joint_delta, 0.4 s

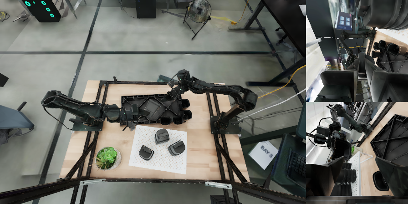R joints -30 92 63 0 -55 41, 91 -33 242, -46 84 -28, 47 -4 -88, 79. L joints -11 70 47 10 -23 84, -22 54 302, 18 -97 -19, -6 18 -98, 11. Camera -257 21 941, 43 1 -90, 2 -100 0

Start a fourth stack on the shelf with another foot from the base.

R567482570071681118501 L411559836048539085489
